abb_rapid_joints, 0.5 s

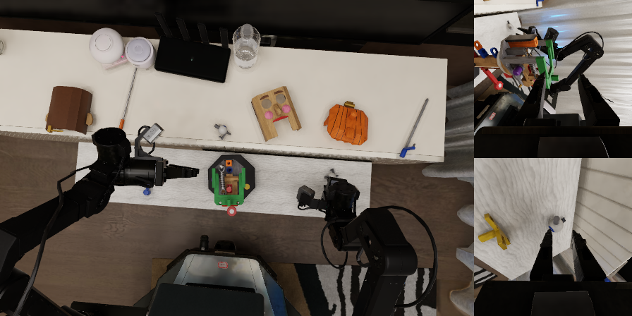R joints 5 120 -32 -58 -12 -82, 372 -316 -53, 51 -7 -86, 86 -7 51, 23. L joints -19 100 -62 -21 -63 -40, 374 64 210, 4 -98 -17, -9 -17 98, 44. Camera 384 -34 870, 5 1 -100, 8 -100 -1
T_ROB_R: MoveAbsJ [5.1,120.0,-32.0,-58.2,-12.4,-82.4], vmax, fine, tool0;
T_ROB_R: g_MoveTo 22.9;
T_ROB_L: MoveAbsJ [-18.6,100.3,-62.0,-21.4,-63.3,-40.4], vmax, fine, tool0;
T_ROB_L: g_MoveTo 43.7;

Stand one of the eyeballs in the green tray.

T_ROB_R: MoveAbsJ [4.6,121.4,-32.0,-59.1,-12.0,-82.8], vmax, fine, tool0;
T_ROB_R: g_MoveTo 23.0;
T_ROB_L: g_MoveTo 44.3;
